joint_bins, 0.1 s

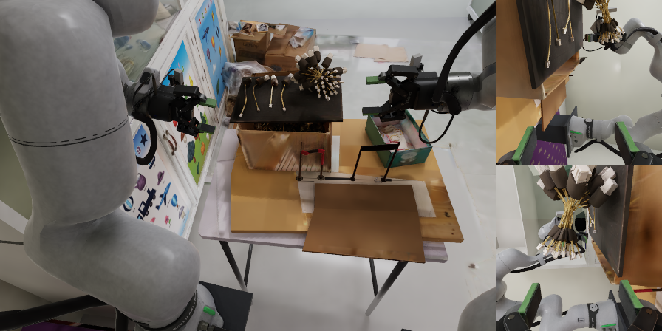R joints 6 31 -13 -116 83 81 -57, 535 -60 221, -10 99 -5, 3 -5 -100, 86. L joints -8 21 45 -130 -64 76 70, 427 297 214, 8 -96 -27, 0 -27 96, 86. Camera -102 2 710, 59 26 -76, 25 -96 -13

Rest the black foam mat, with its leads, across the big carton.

done
